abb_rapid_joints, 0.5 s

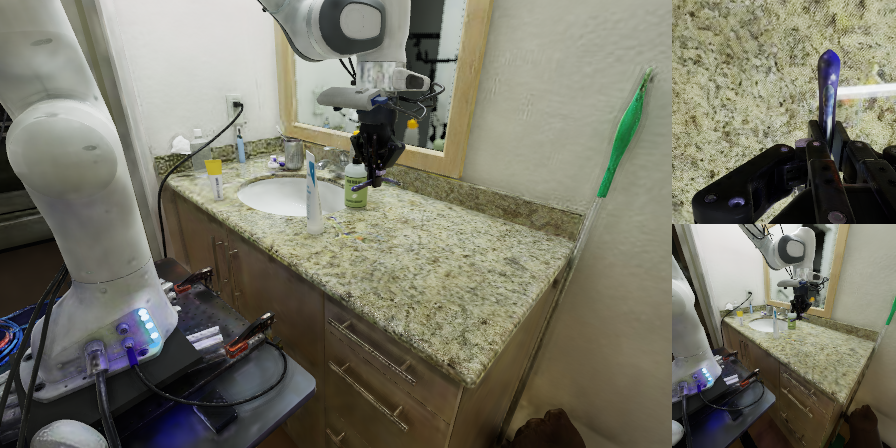R joints -13 -8 -8 -135 -3 127 -11, 446 -181 166, -1 -2 -100, 16 99 -2, 12. Camera -82 -566 382, 66 61 -44, 69 -73 1
MoveAbsJ [-13.3,-7.7,-8.1,-135.1,-3.2,127.1,-11.0], vmax, fine, tool0;
g_MoveTo 12.0;

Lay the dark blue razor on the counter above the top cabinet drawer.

MoveAbsJ [-16.3,-4.0,-12.4,-140.3,-2.2,136.4,-19.0], vmax, fine, tool0;
g_MoveTo 0.2;
